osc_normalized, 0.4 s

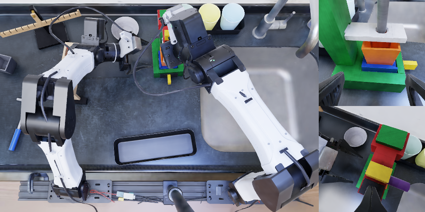R 402 -32 235, 59 27 -76, 41 -91 -1, 0. L 434 44 88, 13 -92 -37, -99 -12 -4, 76. Camera 60 0 885, 24 0 -97, 1 -100 0

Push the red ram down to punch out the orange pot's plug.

[-0.004, -0.002, -0.005, 0.000, 0.000, 0.000, 1.00, 0.010, -0.031, -0.038, -0.002, -0.002, 0.000, -0.58]
